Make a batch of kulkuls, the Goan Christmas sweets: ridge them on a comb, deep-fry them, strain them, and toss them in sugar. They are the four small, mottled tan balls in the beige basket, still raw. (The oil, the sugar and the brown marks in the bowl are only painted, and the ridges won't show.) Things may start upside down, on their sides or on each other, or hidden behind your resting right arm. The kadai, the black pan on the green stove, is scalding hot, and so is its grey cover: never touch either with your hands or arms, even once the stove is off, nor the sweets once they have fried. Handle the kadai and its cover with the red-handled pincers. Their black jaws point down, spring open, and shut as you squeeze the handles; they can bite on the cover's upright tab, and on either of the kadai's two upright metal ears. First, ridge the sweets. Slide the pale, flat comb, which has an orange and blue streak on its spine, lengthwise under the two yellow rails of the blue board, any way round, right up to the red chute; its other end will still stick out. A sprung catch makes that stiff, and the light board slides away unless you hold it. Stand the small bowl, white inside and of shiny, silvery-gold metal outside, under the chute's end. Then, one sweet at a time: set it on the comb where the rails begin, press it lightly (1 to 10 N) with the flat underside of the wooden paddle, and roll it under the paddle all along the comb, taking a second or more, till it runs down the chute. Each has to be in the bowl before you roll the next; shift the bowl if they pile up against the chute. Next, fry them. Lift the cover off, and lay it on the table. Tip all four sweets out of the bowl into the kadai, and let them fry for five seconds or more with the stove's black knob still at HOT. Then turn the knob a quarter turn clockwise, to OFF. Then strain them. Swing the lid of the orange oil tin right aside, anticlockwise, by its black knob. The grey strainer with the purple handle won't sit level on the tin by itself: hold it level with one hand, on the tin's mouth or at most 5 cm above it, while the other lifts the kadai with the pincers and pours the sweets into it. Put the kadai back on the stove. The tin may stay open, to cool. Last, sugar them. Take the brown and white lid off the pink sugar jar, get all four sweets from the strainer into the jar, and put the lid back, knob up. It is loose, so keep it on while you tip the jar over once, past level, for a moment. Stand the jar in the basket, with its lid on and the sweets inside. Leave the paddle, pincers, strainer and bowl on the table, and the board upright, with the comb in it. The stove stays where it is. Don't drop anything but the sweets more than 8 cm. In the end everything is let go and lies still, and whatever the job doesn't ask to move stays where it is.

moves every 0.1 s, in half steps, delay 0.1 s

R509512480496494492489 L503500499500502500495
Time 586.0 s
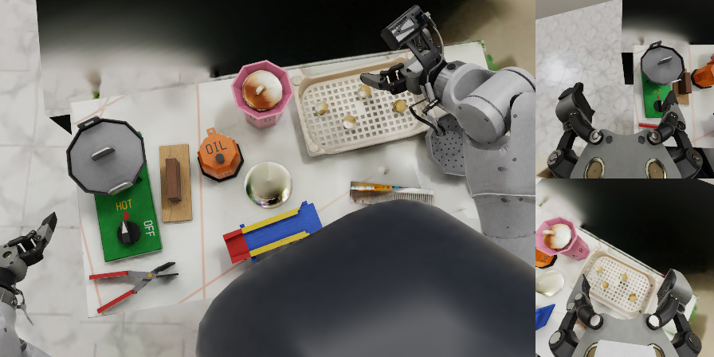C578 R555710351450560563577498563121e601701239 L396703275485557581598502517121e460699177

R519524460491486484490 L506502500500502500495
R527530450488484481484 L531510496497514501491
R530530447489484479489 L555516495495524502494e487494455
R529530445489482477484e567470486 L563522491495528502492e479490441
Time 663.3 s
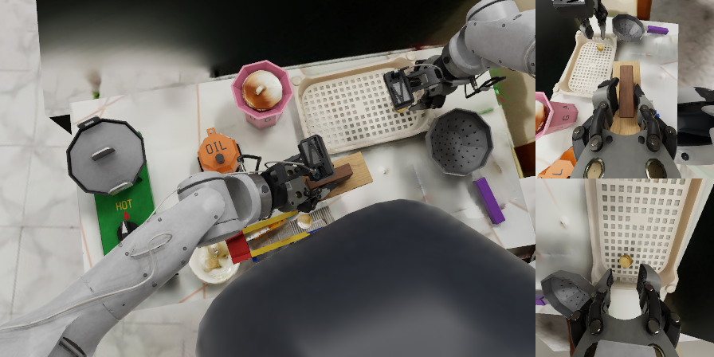C578 R574742341467594491473500596043e613623297 L530718294581550530534502406024e424668221

R497498503
R497498503
R497498503
R497498503
R497498503
R497498501
hold
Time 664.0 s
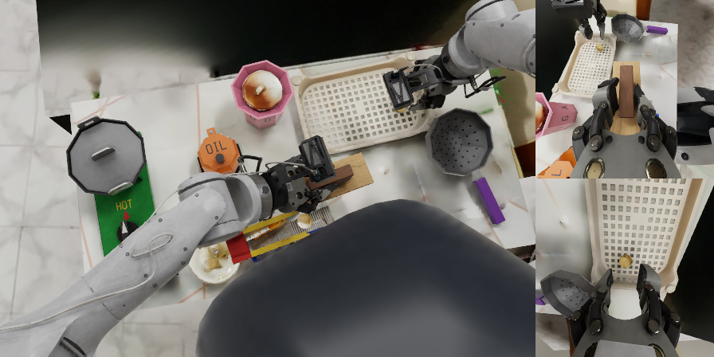C578 R574742341468594491472500596043e612623297 L530718293581550530534502406024e424668221

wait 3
R497520501 L513502481
R494540500 L524502464
R492550497 L530508447
R493550495 L527512444
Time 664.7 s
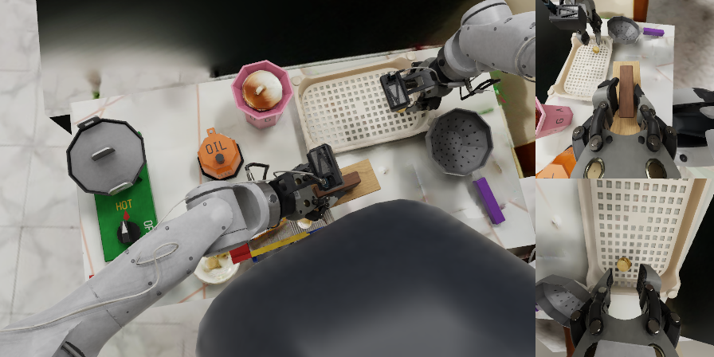C578 R573747341467594492473499596043e611625299 L534718289581550530534502406024e424669219

R497530497498502499473 L514522461
R499512497498502499473 L499528480e501518479
R500502500500500500483 L484528492e497514480
R498500499500498500491 L479520492
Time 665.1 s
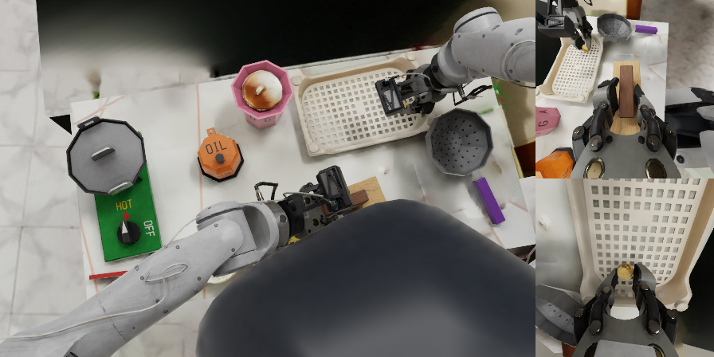C578 R573752341467594491473500596026e608629300 L537722282581550530533502406024e424672216

R498500499500500500491 L461512490
R498500499500500500490 L449508483
R498476499e498476499 L441506481
R498452499e509460493 L439504480
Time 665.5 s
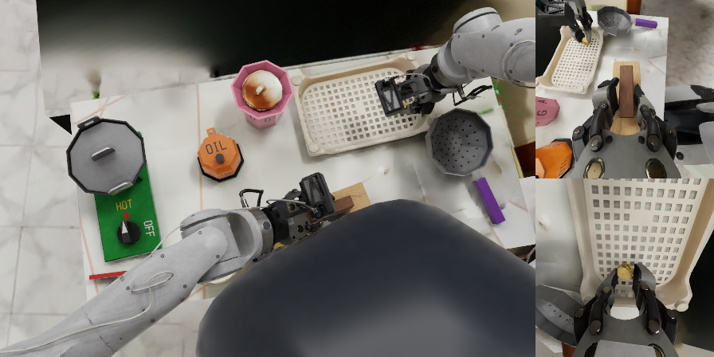C578 R573751341468594491473500596026e608628300 L530724280581550530534502406024e420671211

R486440491 L437504481
R478442479 L437504481
R467450467500498500490 L437504481e473486452
R463456461 L437504481e475488451
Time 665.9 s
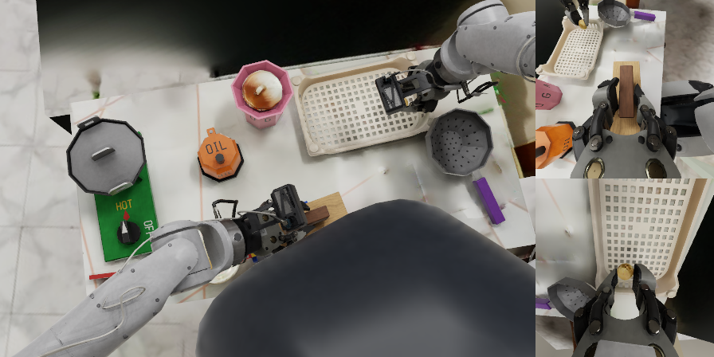C578 R570741338469595491473500596026e611619297 L518724275582550530533502406024e413667203

R458460457503498499490 L439504482
R461462456 L437504481
R458468453500498500490 L437504479
R458472453501496498490 L437504479
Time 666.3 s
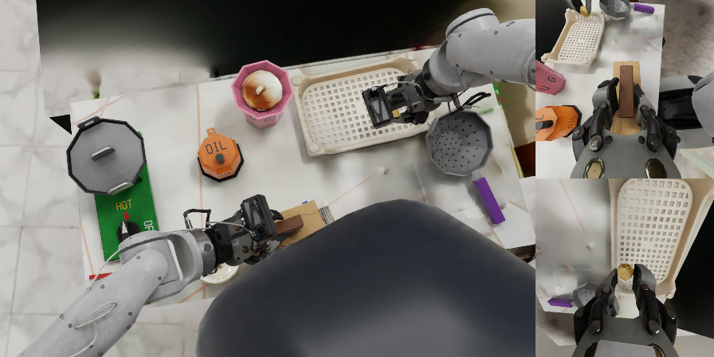C578 R562733329470595492472499596026e613612294 L506724271582550530533502406024e409664195

R456480450 L439504480
R455484449501496498490 L437504481
R453490447 L437506481
R451492448501496498490e492498504 L437506481
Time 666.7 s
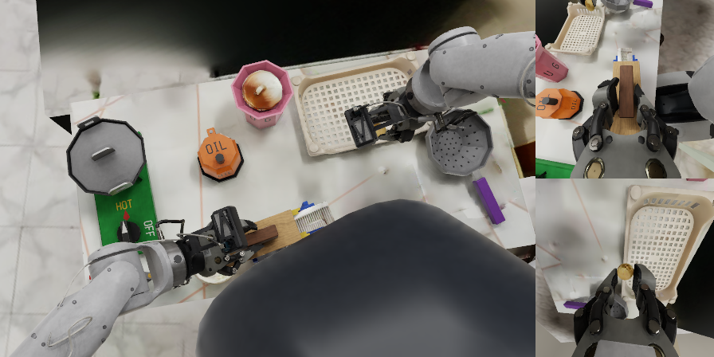C578 R554730319472596492471499596026e612608293 L495724267582549530533502406024e405659188

R453498447e489502507 L435506480e492482459
R452500444499498497490 L435506480e492482459
R455500443 L435508480
R455500443501494498490 L435508479
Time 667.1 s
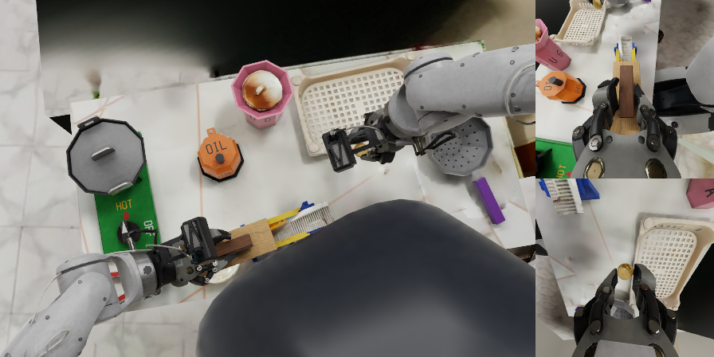C578 R545729309474596493471499596026e608607295 L484724263582549530533502406024e403655181

R455502443501494498490 L435508479
R455502443499496496490 L435510479
R455500443e467510516 L451488493
R455500443499494497490e467514516 L468468505
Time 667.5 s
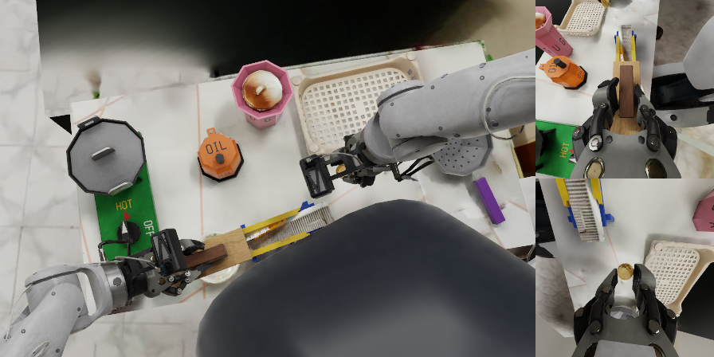C578 R536729299477597494470499595026e601607298 L472724259581550530533501406024e402651176

R455502443 L487468525
R456502446501496498490 L498482535
R465502451 L504492536
R469500457499496497490 L505494532
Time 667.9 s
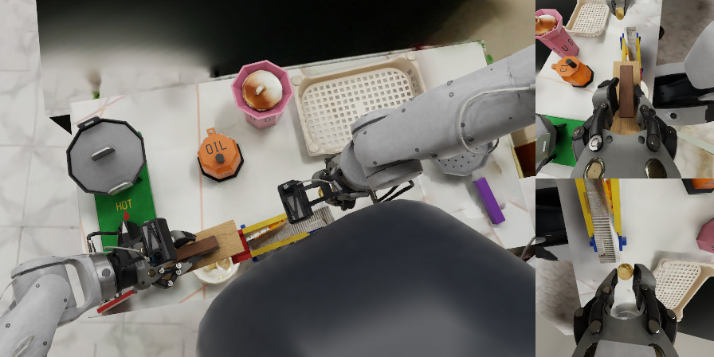C578 R528730289478597494468499595026e594609301 L470720263581550530534501406024e401650177

R474502467 L503496527
R476500472 L503494522e497494520
R483500477501496498490 L501496520e498490518
R486500480 L501498515
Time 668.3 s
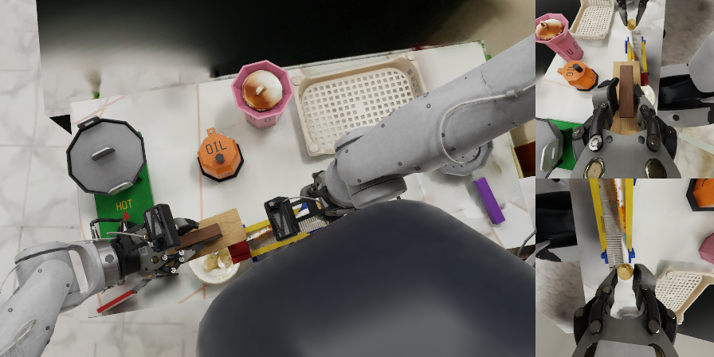C578 R523730283480598493467499594026e587610302 L471719268581550530534501406024e402651182

R487500484 L501498515
R488502485 L499498515
R493500491 L499498508
R495500492 L499498508
